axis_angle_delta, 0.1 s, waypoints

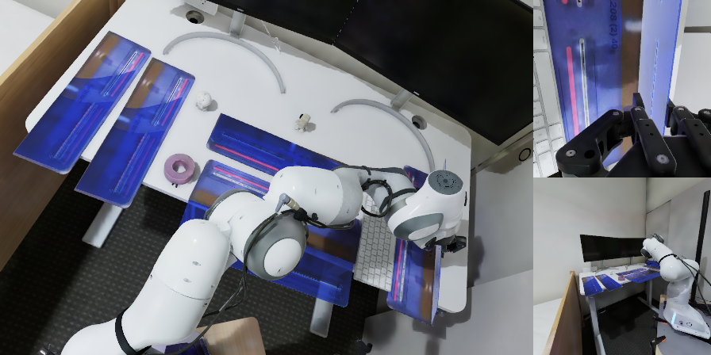R 204 -801 99, -23 -50 -83, -35 -76 55, 24. Camera -10 -4 994, 42 -31 -85, -14 -95 28

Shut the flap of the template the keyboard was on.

position: -0.1 -0.1 -0.1; rotation: -0.63 0.71 -0.30 0.7; gripper: 2.2
